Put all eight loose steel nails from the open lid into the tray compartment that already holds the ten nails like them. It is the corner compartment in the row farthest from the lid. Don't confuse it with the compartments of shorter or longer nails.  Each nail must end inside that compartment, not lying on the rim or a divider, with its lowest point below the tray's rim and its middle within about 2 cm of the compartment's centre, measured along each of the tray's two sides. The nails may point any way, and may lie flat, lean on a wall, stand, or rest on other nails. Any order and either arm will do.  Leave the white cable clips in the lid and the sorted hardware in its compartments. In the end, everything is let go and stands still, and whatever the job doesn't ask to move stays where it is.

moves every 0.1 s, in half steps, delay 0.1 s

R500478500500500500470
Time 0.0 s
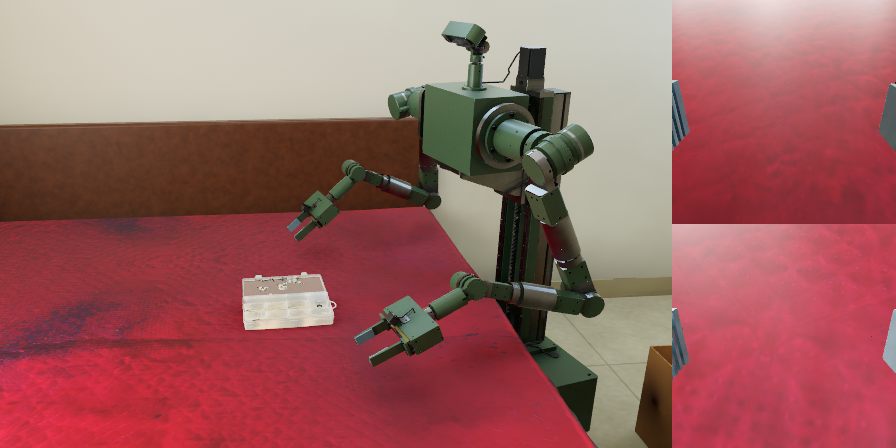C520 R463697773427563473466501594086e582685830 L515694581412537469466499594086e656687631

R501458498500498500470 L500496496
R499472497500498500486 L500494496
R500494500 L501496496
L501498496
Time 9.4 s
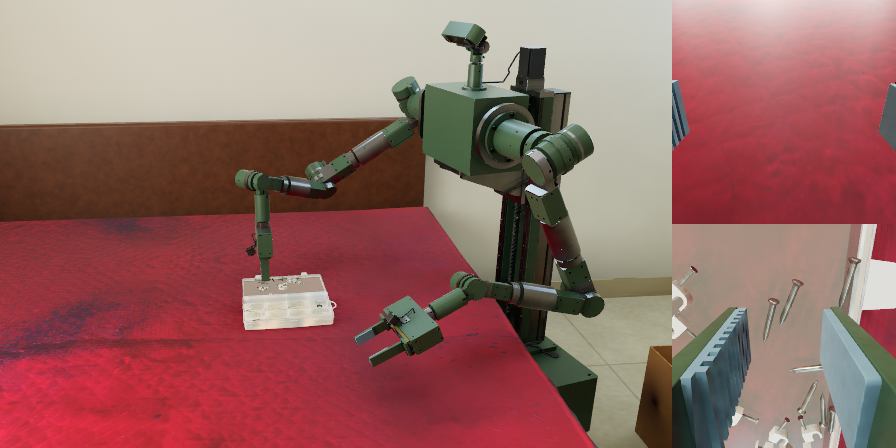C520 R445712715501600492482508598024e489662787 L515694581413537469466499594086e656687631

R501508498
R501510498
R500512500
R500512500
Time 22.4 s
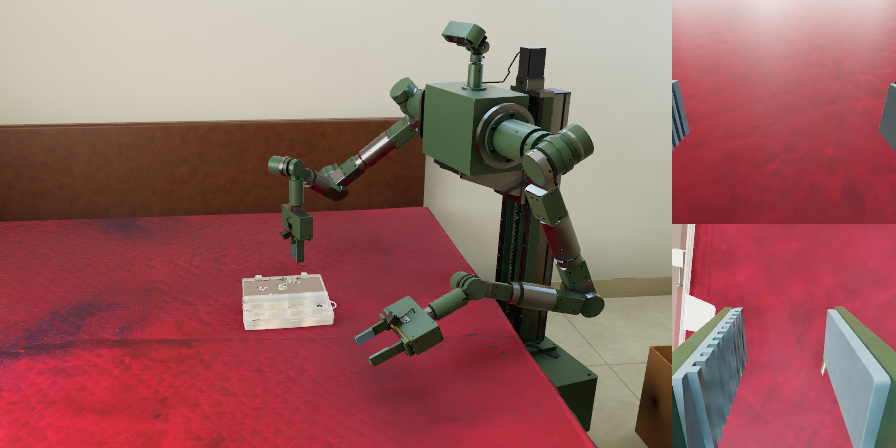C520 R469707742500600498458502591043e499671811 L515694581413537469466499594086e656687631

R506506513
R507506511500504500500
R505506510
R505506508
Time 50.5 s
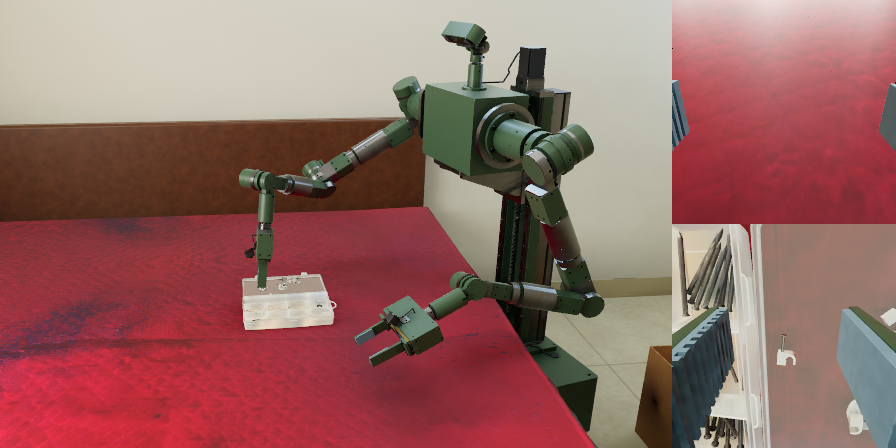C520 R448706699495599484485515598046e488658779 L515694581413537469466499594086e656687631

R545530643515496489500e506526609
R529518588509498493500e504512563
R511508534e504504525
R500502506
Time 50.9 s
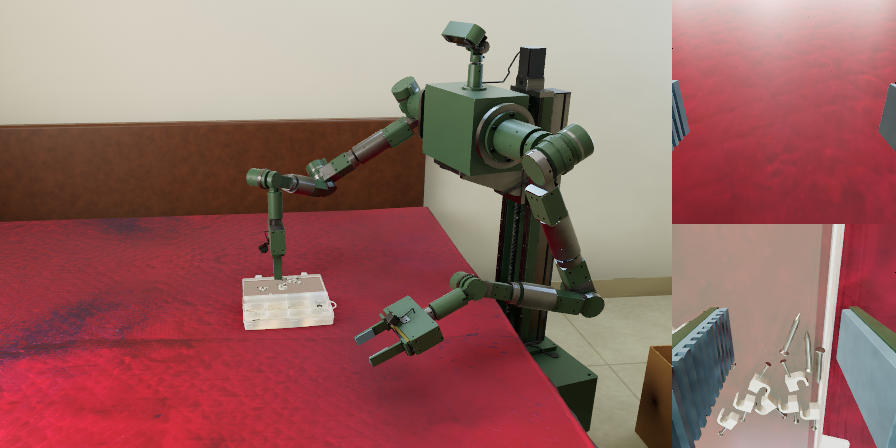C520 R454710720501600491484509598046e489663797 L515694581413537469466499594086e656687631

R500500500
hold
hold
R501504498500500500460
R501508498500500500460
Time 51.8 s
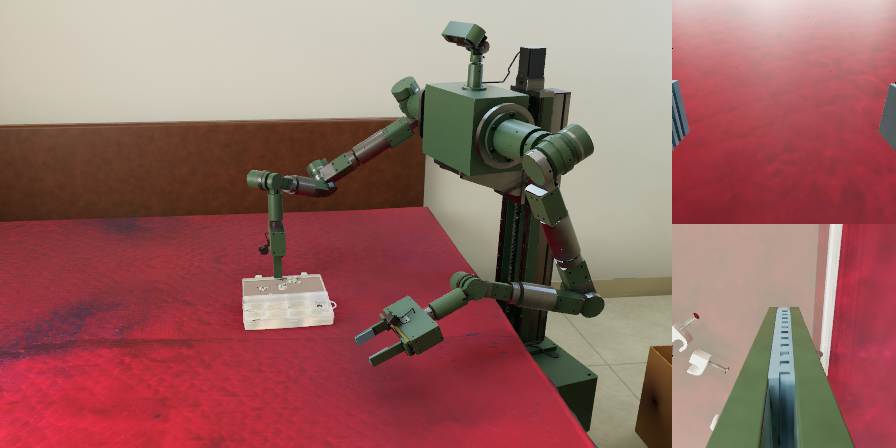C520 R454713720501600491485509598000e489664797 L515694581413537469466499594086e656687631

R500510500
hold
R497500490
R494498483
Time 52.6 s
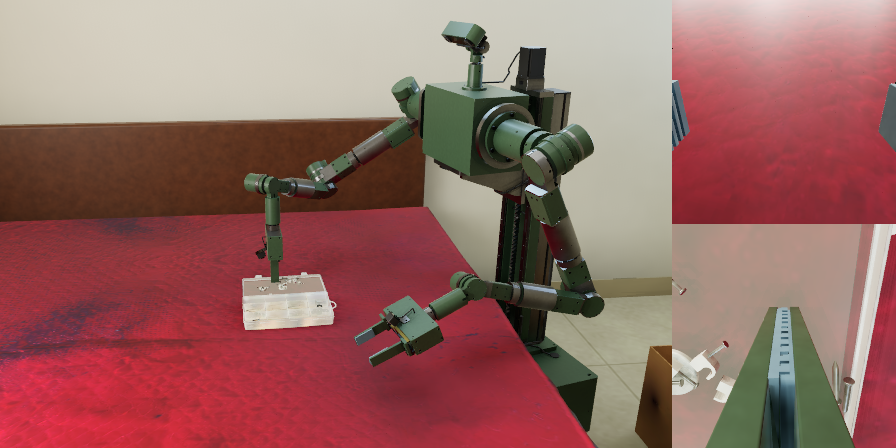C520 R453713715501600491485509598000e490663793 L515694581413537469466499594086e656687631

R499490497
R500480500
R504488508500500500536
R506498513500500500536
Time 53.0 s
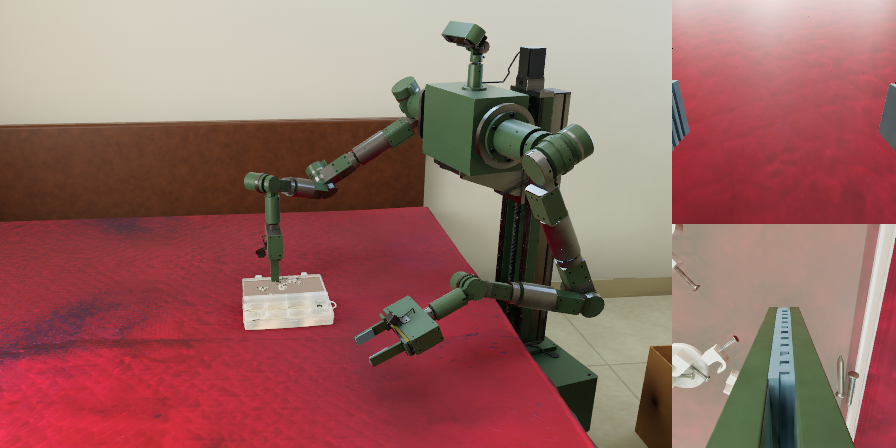C520 R453712715500600491484509598012e490663792 L515694581413537469466499594086e656687631

R508500514500500500524
R508500512
R507500511
R505500510e510510502
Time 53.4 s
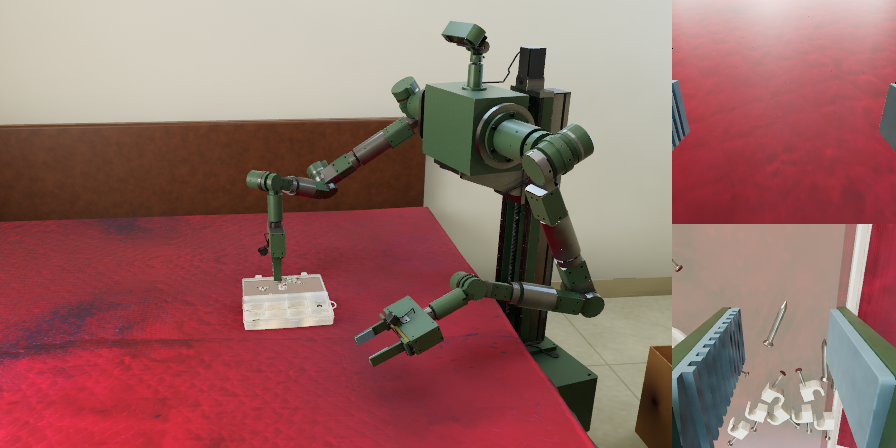C520 R455712718500600491484508598036e490664794 L515694581413537469466499594086e656687631

R505500510e510510502
R508500507
R506500507
R504500508
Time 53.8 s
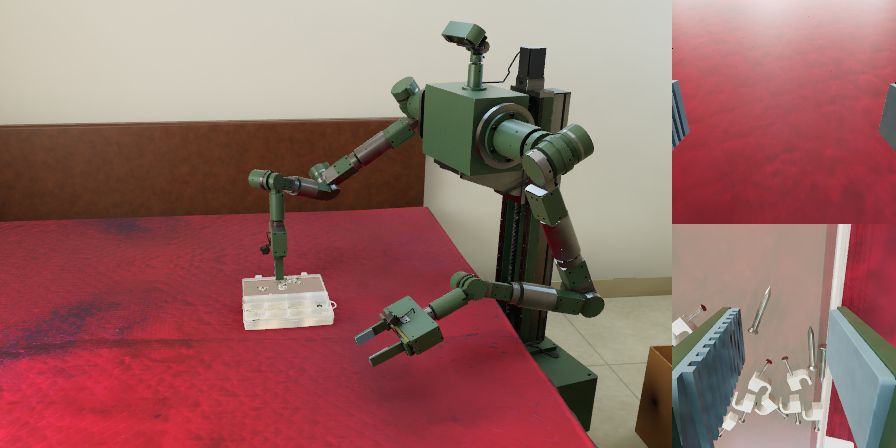C520 R456712720500600491484508598036e492665796 L515694581413537469466499594086e656687631

R502500507
R502500505
R504500506
R504500506
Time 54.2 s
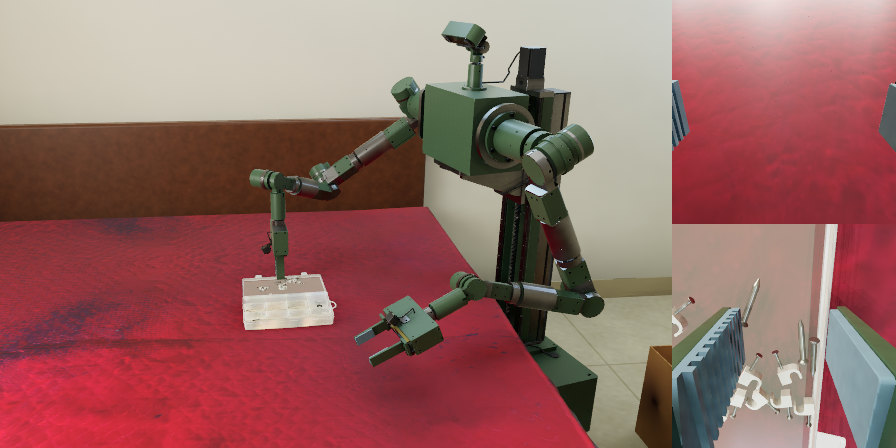C520 R456712721500600491484509598036e492666797 L515694581413537469466499594086e656687631

R504500506
R504500506
R502500505
R502498505500500500510
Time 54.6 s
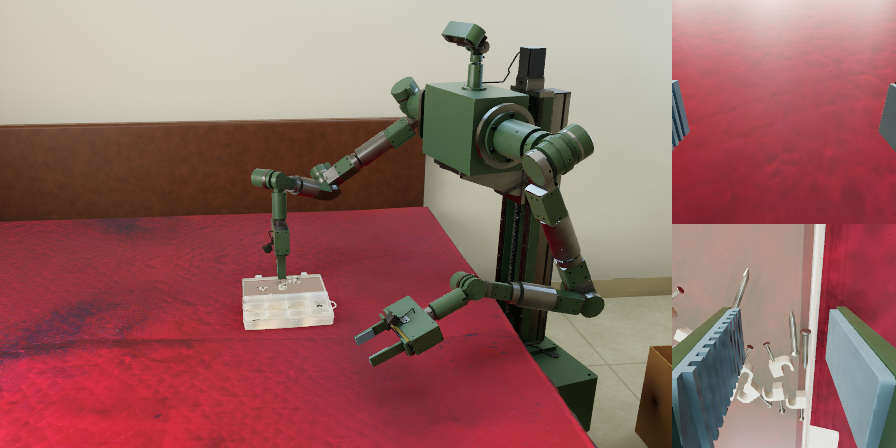C520 R457711722500600491484508598036e492666798 L515694581413537469466499594086e656687631

R502498505500500500510
R502498505
hold
hold
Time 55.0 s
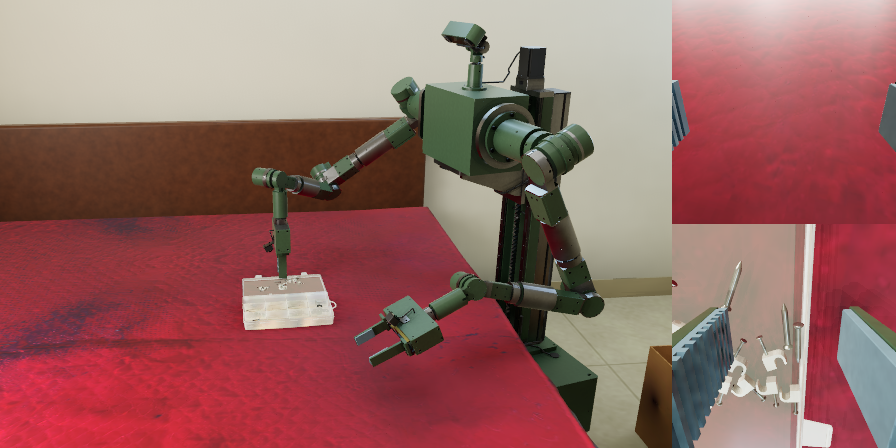C520 R457711723500600491483508598046e493667799 L515694581413537469466499594086e656687631

hold
hold
R500504500498500499460
R502508501494500498460
R502510501496500499471
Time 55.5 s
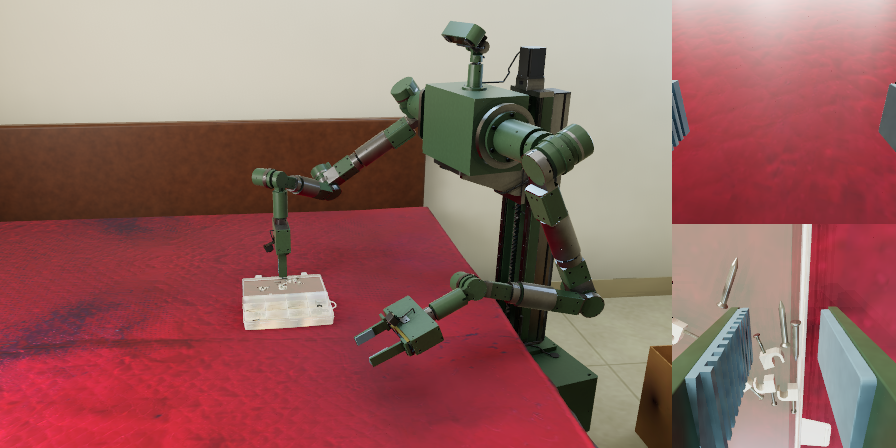C520 R458712723501599490484510598009e493667799 L515694581413537469466499594086e656687631

R500510500500500500491
R499510497
R501512498
R500508500
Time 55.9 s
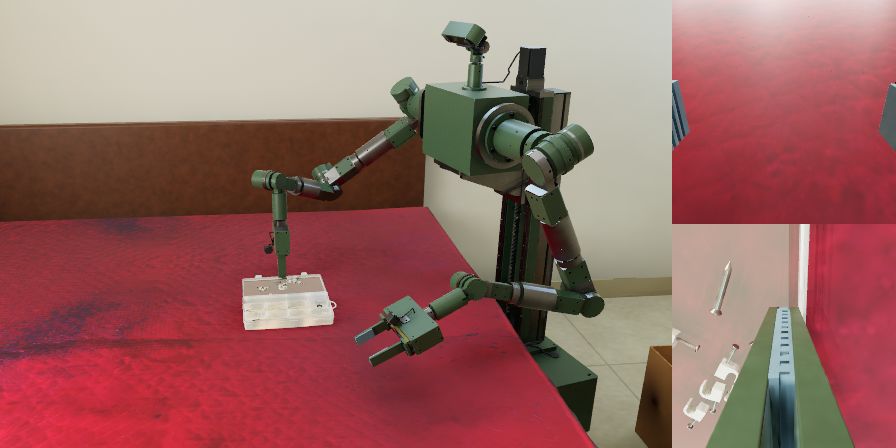C520 R458714723501599489485511598000e494668800 L515694581413537469466499594086e656687631

hold
R494500493
R486500486
R491500490
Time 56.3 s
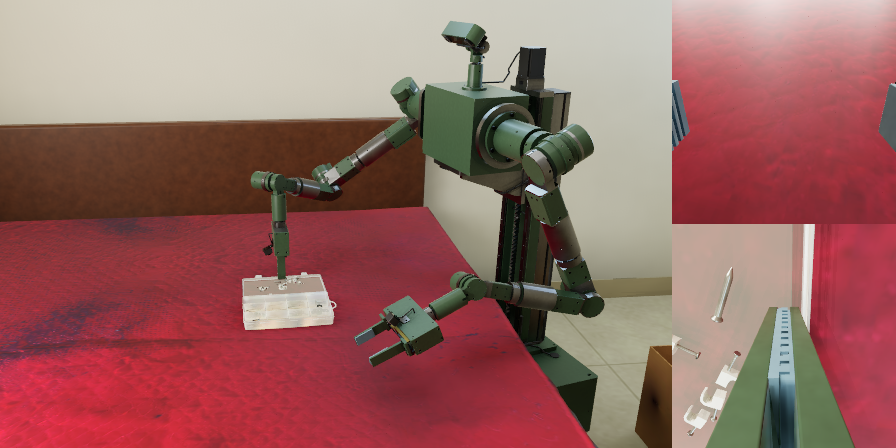C520 R456714722502599489485511598000e493667799 L515694581413537469466499594086e656687631

R490500492
R486500491
R489498489
R491500490
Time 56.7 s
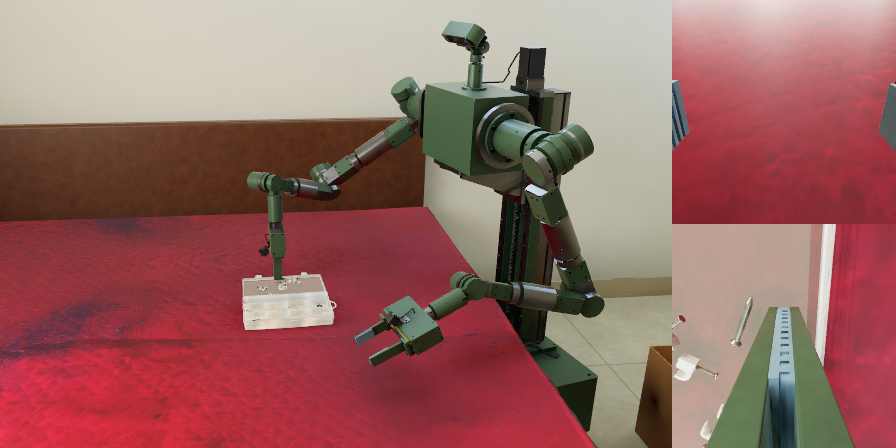C520 R454714720502599489485511598000e492666797 L515694581413537469466499594086e656687631

R489500489
R488498491
R493500495
R495500496
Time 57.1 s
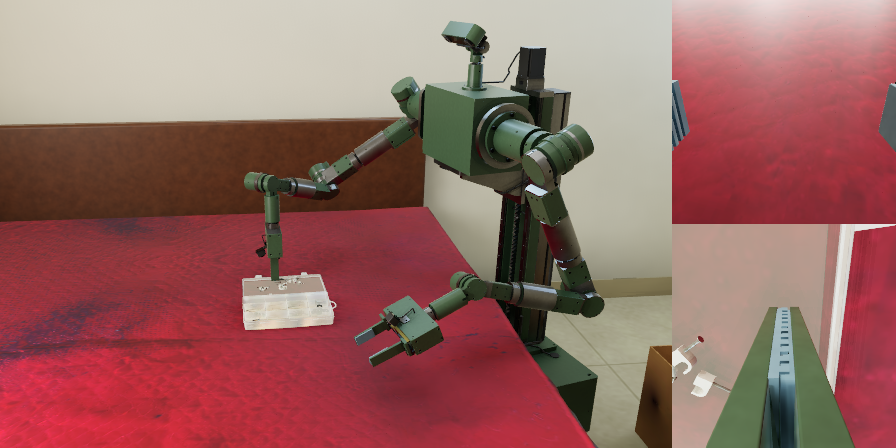C520 R452713719502599489485511598000e491665795 L515694581413537469466499594086e656687631

R496500494
R497492497
R500484500
R504488501500502500536
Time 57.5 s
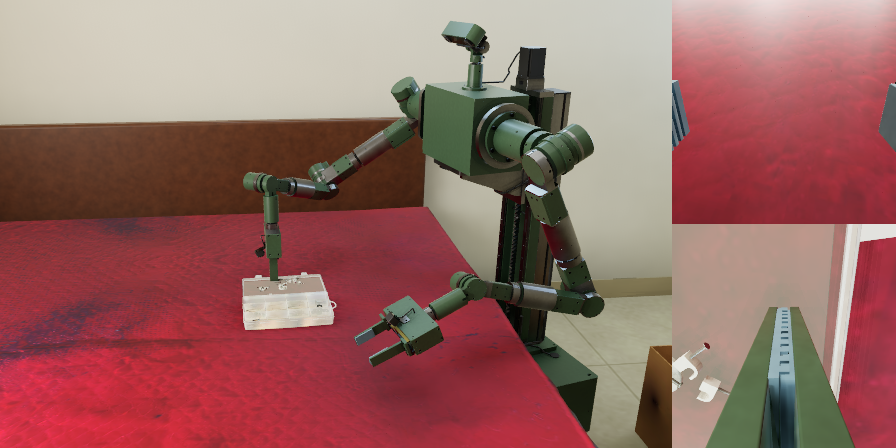C520 R452713718501599489484511598000e491665794 L515694581413537469466499594086e656687631

R504496501502504501536
R504498500502504501523
R507498498502504501500
R506498500503504499500
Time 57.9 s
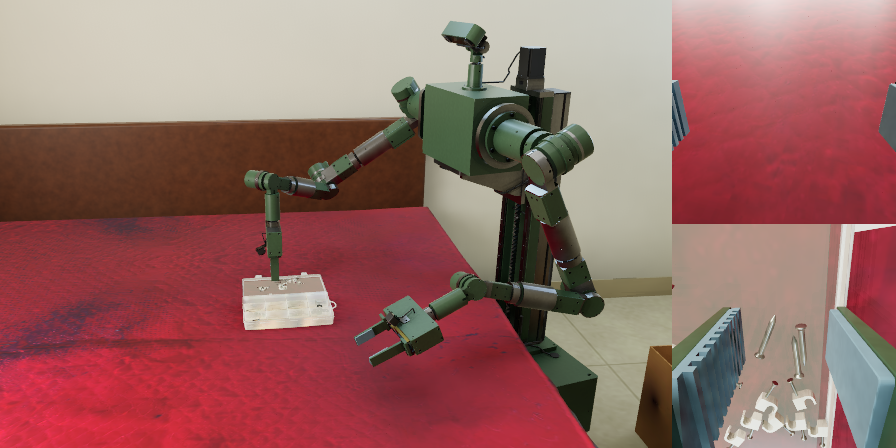C520 R453711718501600490487510599036e491665794 L515694581413537469466499594086e656687631

R506498500503506499500
R505496498
R504498500
R502498501500502500510
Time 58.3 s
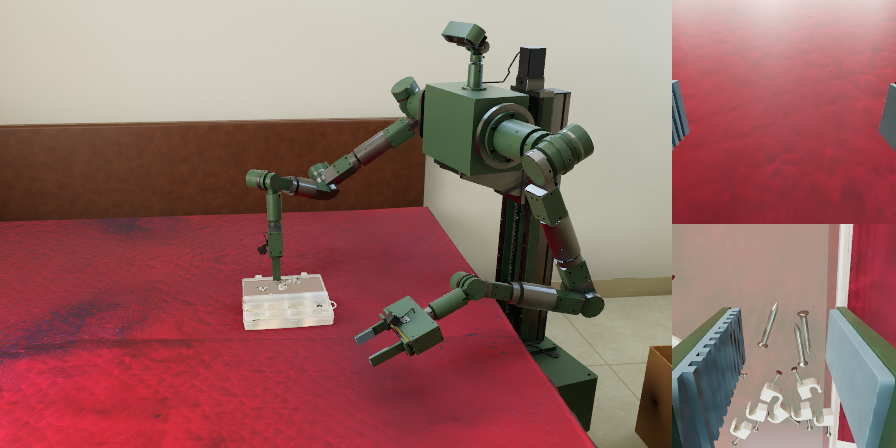C520 R454711718501600492490508599036e491665793 L515694581413537469466499594086e656687631

R502498501500502500510
hold
hold
hold
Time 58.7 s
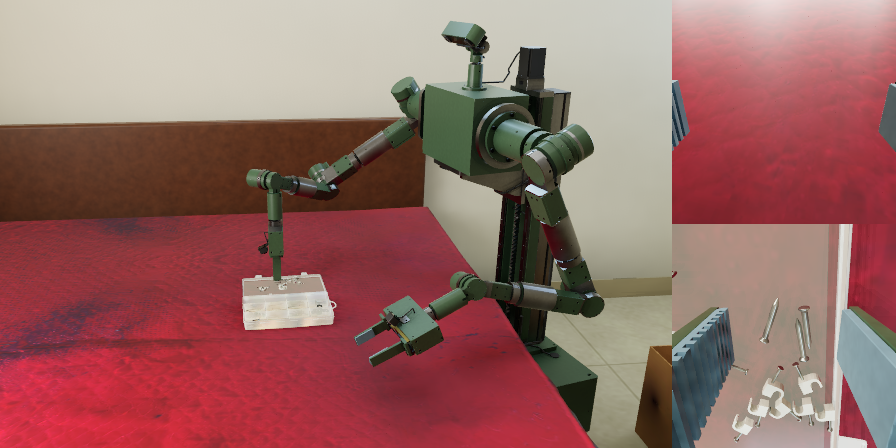C520 R454711718501600492491508599046e491665796 L515694581413537469466499594086e656687631

hold
R496500505500498511500e500502517
R494502517499496532500e503506555
R505502526495492541500e505508583
R516504521495492530500e506506570
R509504510498496512500e503502531
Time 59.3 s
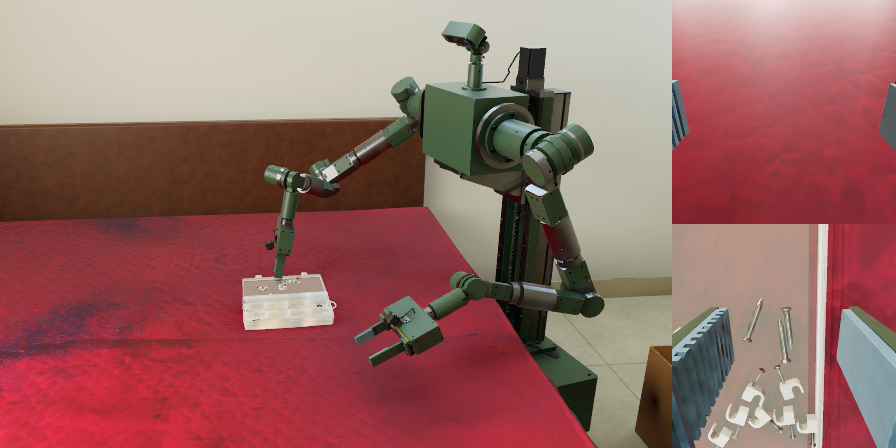C520 R455710722478597488485508598046e492666804 L515694581413537469466499594086e656687631

R500502504
hold
hold
hold
R501500492500500500460
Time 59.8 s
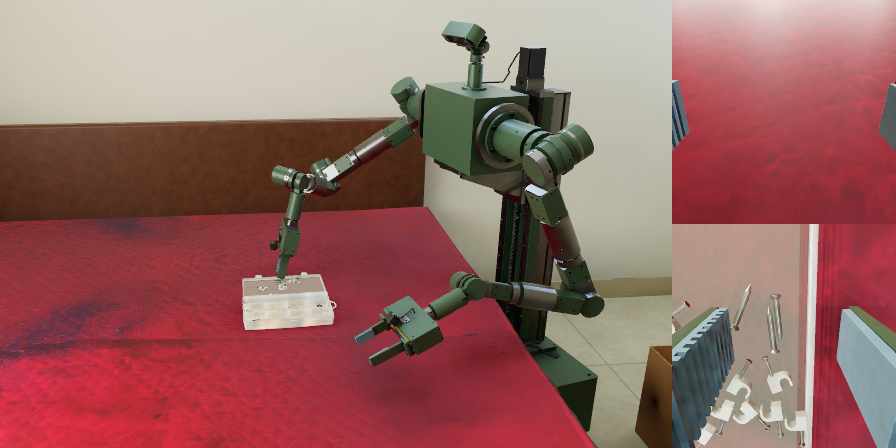C520 R456711722477597488484508598046e492666807 L515694581413537469466499594086e656687631

R502500484500500500460
R500500489500500500471
R500504496500500500491
R501508498
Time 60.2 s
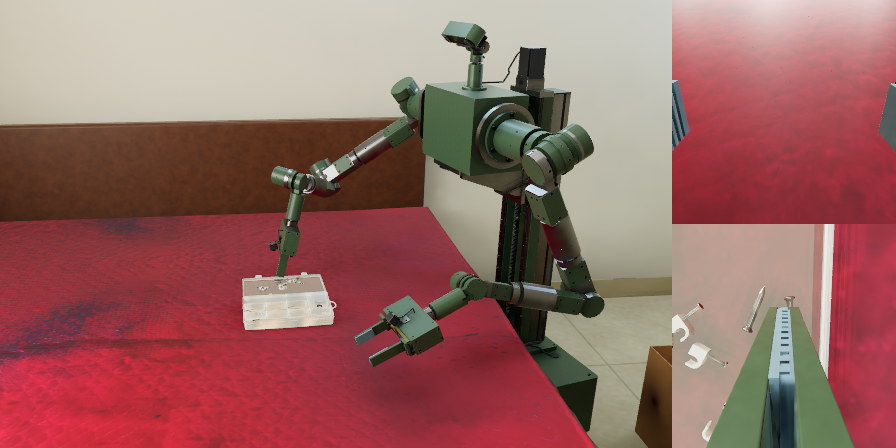C520 R456711720477597488484508598000e492666806 L515694581413537469466499594086e656687631

R500510500
R500512500
R501508498
hold
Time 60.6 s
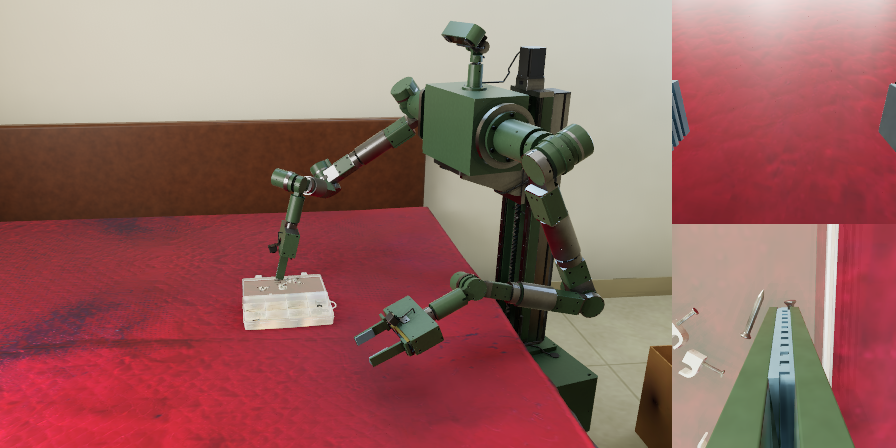C520 R456713720477597488484509598000e493667806 L515694581413537469466499594086e656687631

R500502500
R497502497
R494500493
R492498493
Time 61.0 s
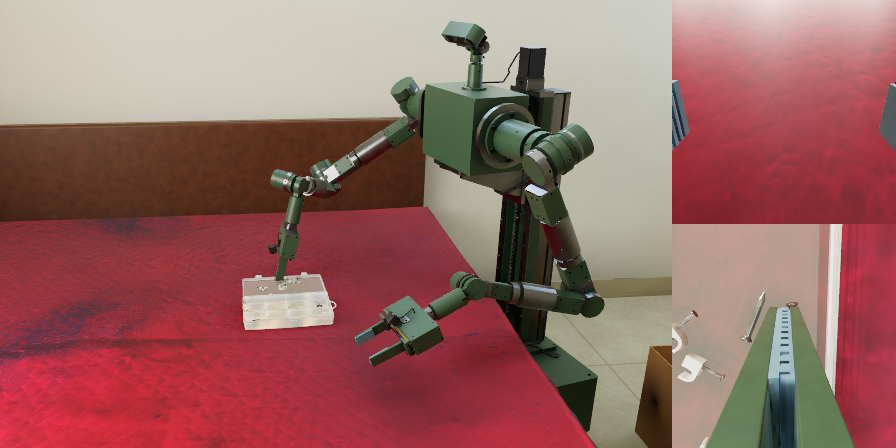C520 R455713719477597488485509598000e492667805 L515694581413537469466499594086e656687631

R493498495
R495500496
R495500496
R496500494
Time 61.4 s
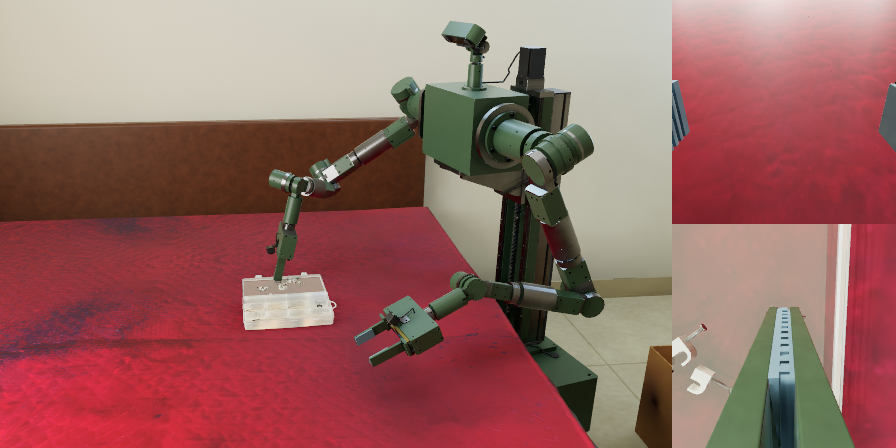C520 R454713718477597488485509598000e492666804 L515694581413537469466499594086e656687631

R499490497
R500482500
R502488501503498486518
R504496501503498474518
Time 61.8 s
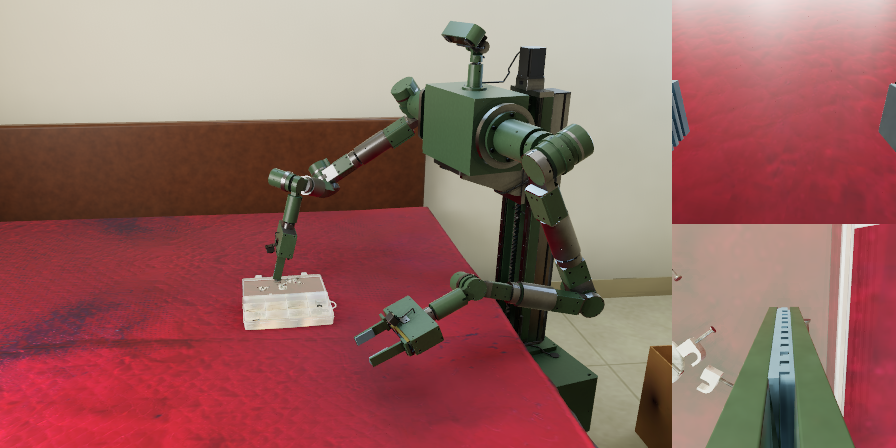C520 R454712718482598489484508598009e490665802 L515694581413537469466499594086e656687631

R503496499505498470527
R503498499506498468518
R501496496502500484514
R501494498499500497510
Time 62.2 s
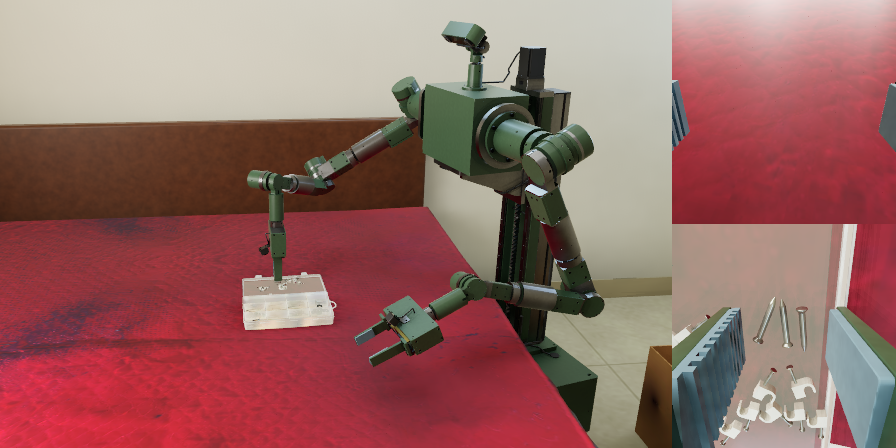C520 R454711718500600492485508598043e487661797 L515694581413537469466499594086e656687631

hold
Re507506494
Re507506492
hold
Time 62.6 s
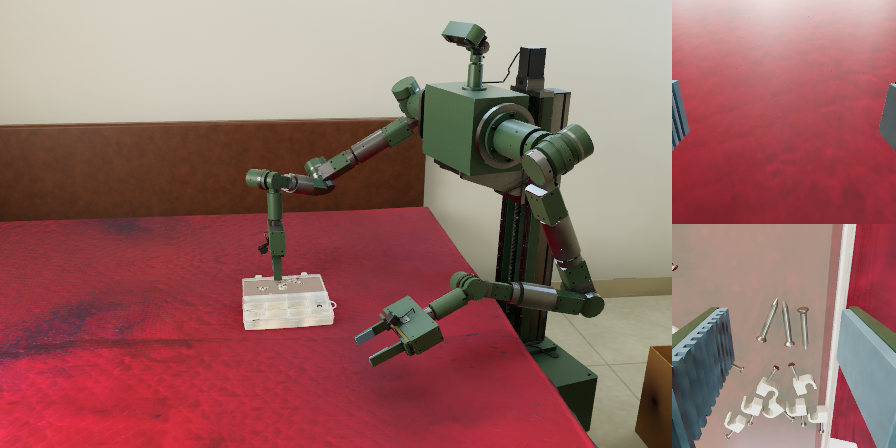C520 R454711718501600491485509598046e488662797 L515694581413537469466499594086e656687631

hold
hold
R500506500502500501487
R501510498500500500487
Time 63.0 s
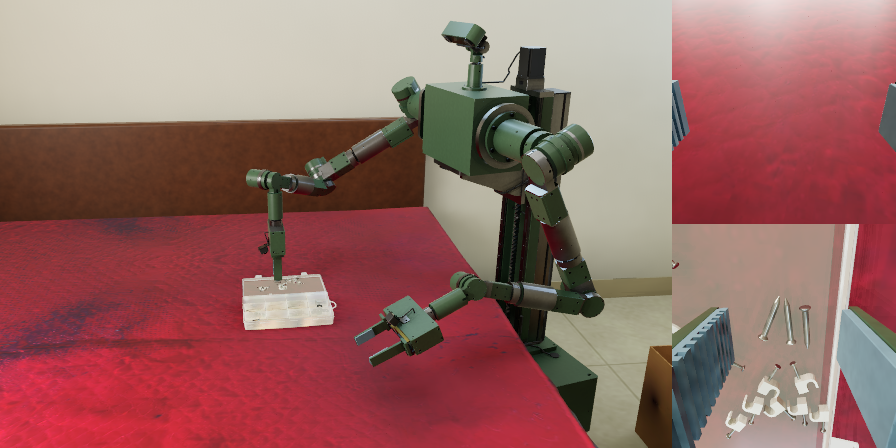C520 R454711718500600492485508598036e488662796 L515694581413537469466499594086e656687631

R501510498
R500510500
R500510500
R501510498
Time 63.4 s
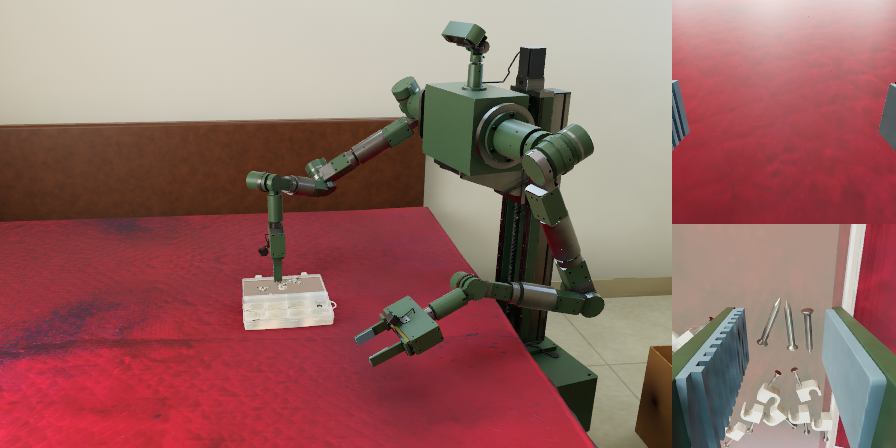C520 R455713718501600491485509598033e489663796 L515694581413537469466499594086e656687631

R501510498
R500510500
R500506500500500500467e509508493
R500502500502500501467e507506492
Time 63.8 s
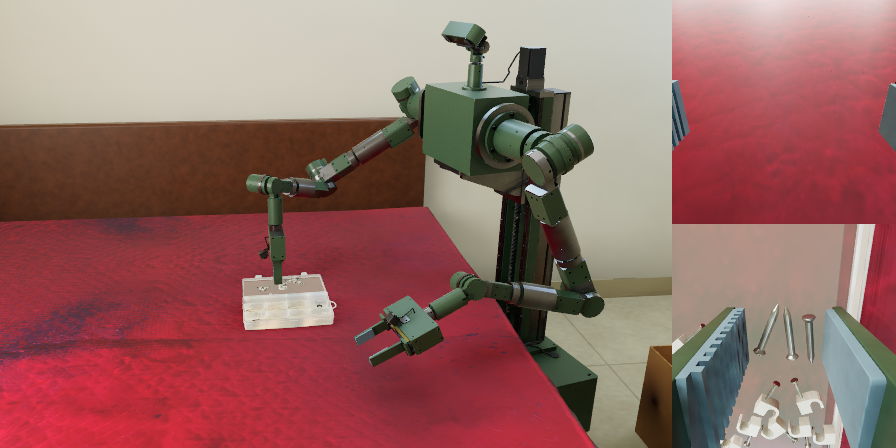C520 R454715718501600492485508598016e489663796 L515694581413537469466499594086e656687631

R501500498500500500485
R500500500500500500491
R500502500500500500491
R501500498500500500491
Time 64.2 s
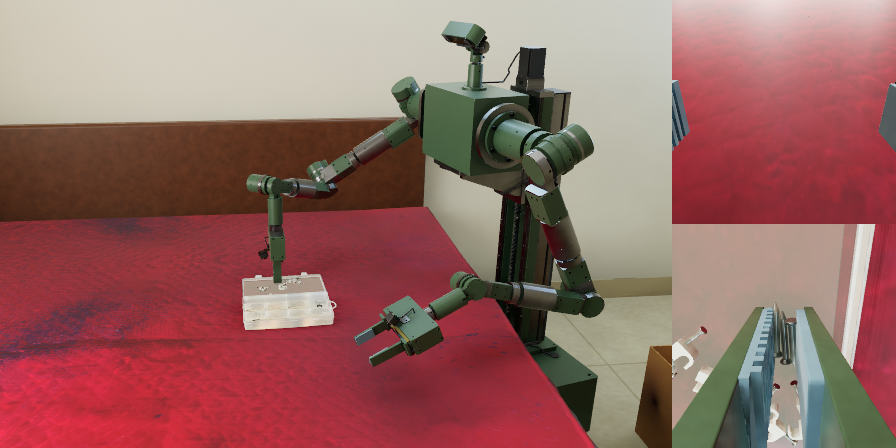C520 R454715718500600492485508598010e490664795 L515694581413537469466499594086e656687631

R500488500
R499478502
R509448503
R519422505
R520414503
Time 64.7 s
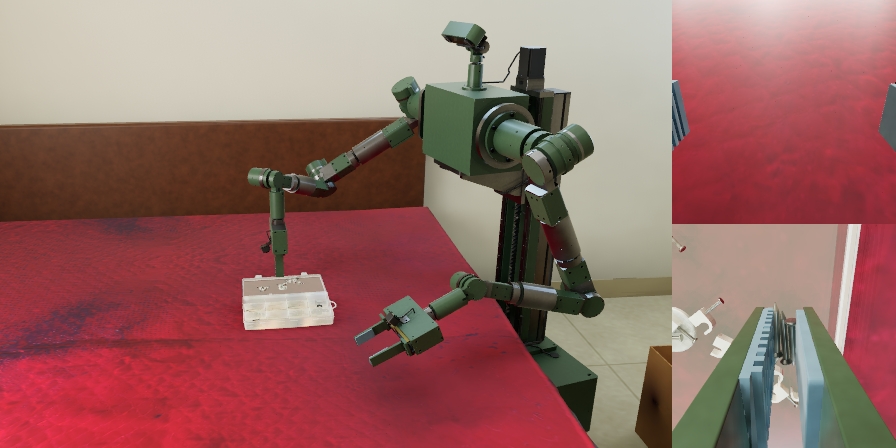C520 R457705718501600492484508598010e488662795 L515694581413537469466499594086e656687631

R520416503
R511454500
R503490499
hold
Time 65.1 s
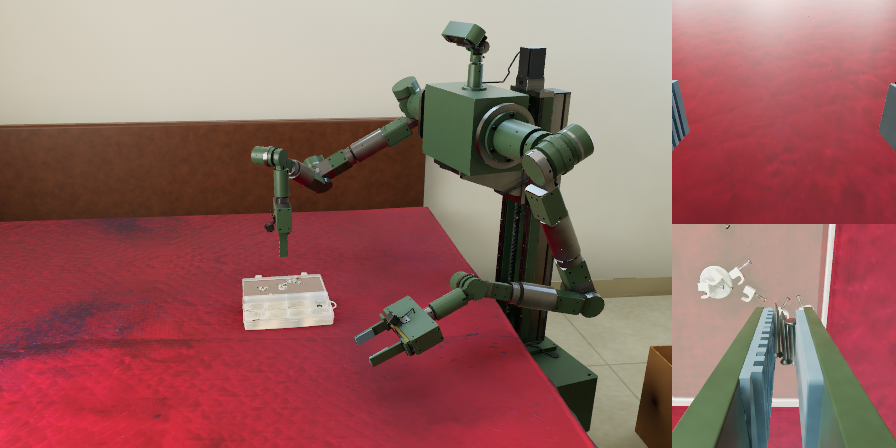C520 R459694719501600492484508598010e485659793 L515694581413537469466499594086e656687631

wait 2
R494500487e499498491
R481504453493502502491e499494468
R468508407488504504491e501490441
R460512374486504508491e504484414
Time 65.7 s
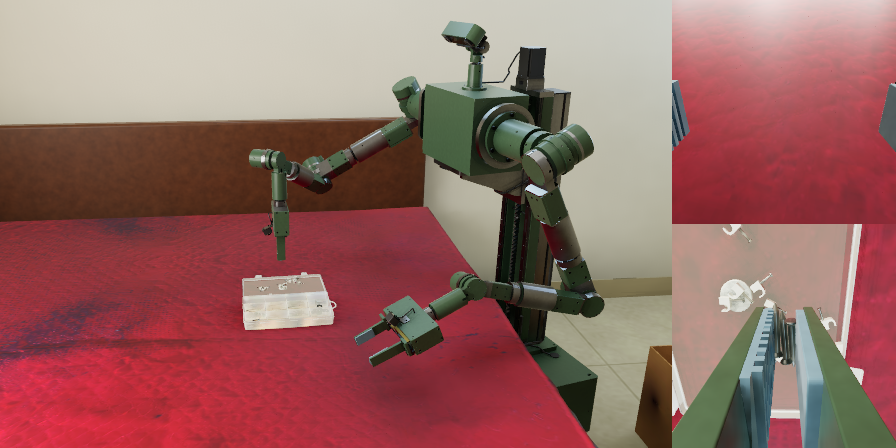C520 R456695709499599487487512598009e486657786 L515694581413537469466499594086e656687631

R458512350486504510491e509478395
R463516341488502510491e517470385
R472518340489500513491e524466385
R482518353492498516491e530466392
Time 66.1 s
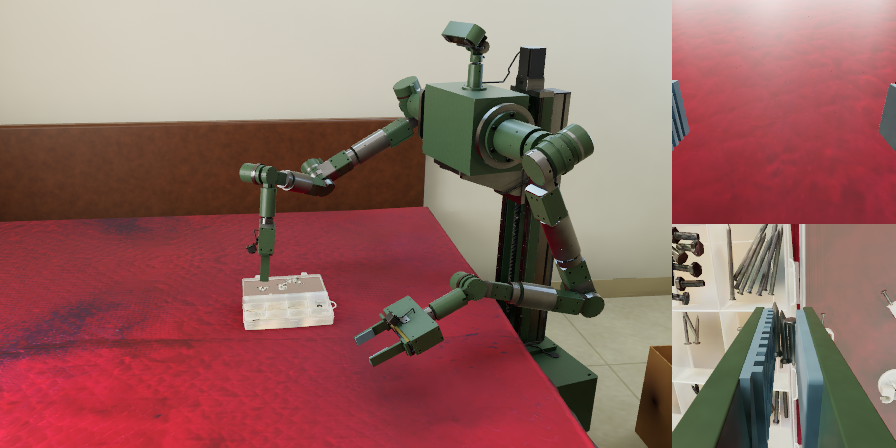C520 R447699676491597478488521597009e489652764 L515694581413537469466499594086e656687631

R493518369494496517491e534466402
R501516394497496514491e533468418
R505512423498496510491e528474438
R506504455499496508491e517486466
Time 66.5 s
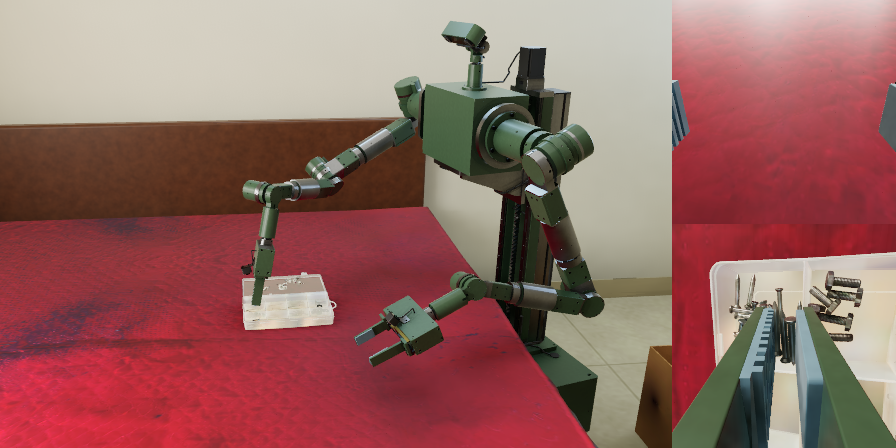C520 R446703653481595475483522596009e495646747 L515694581413537469466499594086e656687631

R504502482e507496488
hold
hold
hold
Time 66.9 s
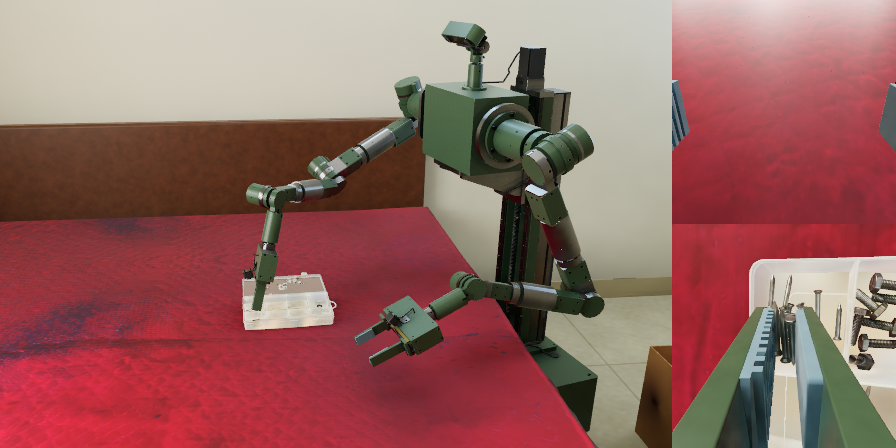C520 R447703651480595475482522596009e497645744 L515694581413537469466499594086e656687631

hold
R499508502
R499518504
R499522502
R500524500
R502526501
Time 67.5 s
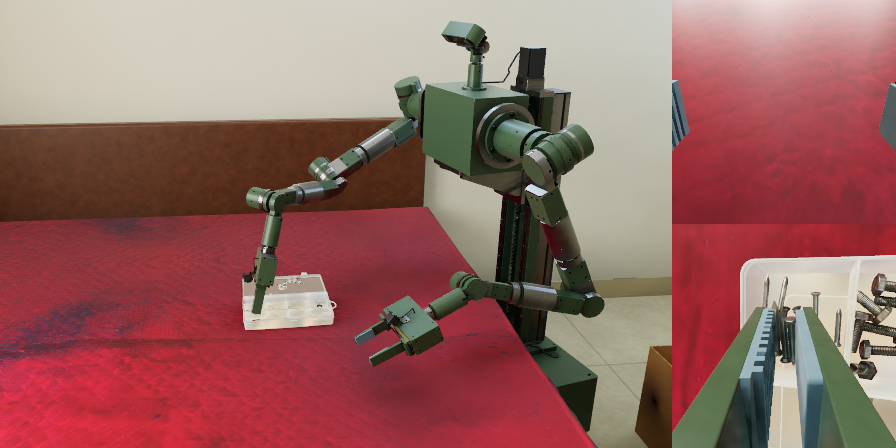C520 R446707651480595475482522596009e497645744 L515694581413537469466499594086e656687631

R500526500
R500514500500500500514
R500502500500500500507e510506495
Re508504495
